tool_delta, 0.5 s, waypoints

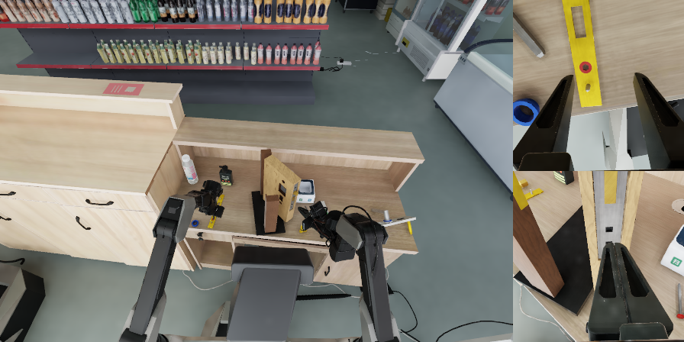R 179 838 510, -58 22 78, 81 1 59, 0. L -195 950 557, 5 95 31, 95 5 -30, 43. Camera 1013, 0 76 65, 100 0 0

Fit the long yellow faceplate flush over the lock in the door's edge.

R500500500 L501481512497493489497
